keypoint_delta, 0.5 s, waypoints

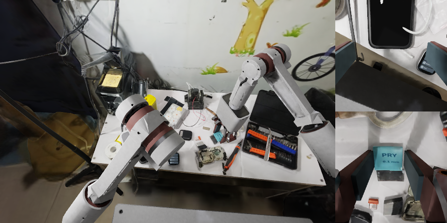R 167 570 263, 0 100 -1, 40 -1 -92, 36. L -78 510 183, -7 98 16, 92 0 39, 77. Camera 583, -3 84 54, 100 4 0

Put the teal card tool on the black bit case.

R563455486497500484503501516 L502500498504500504496501500
